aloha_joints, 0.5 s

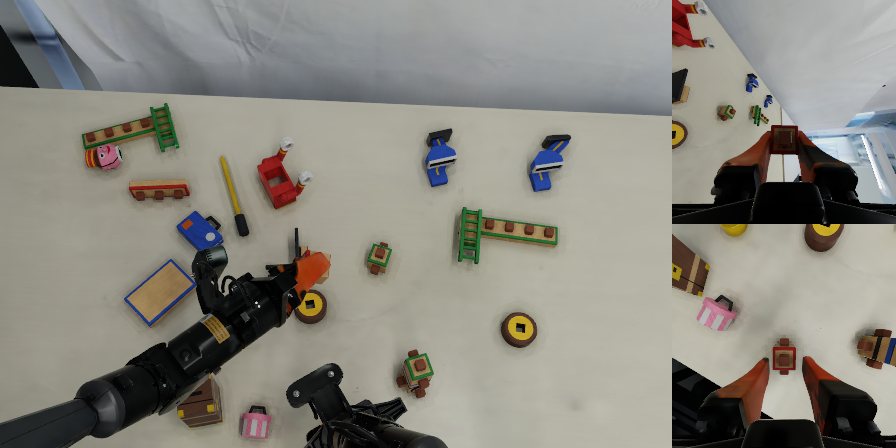R joints 59 97 -41 -13 26 45, 148 -39 48, 23 15 -96, 53 -85 0, 45. L joints -43 88 -34 9 -40 -83, 314 2 223, 69 -70 -18, -7 -31 95, 31. Camera -17 -42 989, 46 2 -89, 4 -100 0
[-0.756, 1.539, -0.588, 0.155, -0.700, -1.448, 0.31, 1.027, 1.695, -0.721, -0.225, 0.456, 0.791, 0.45]

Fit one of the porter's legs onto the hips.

[-0.804, 1.495, -0.608, 0.070, -0.647, -1.262, 0.00, 0.884, 1.476, -0.817, -0.093, 0.777, 0.504, 0.46]
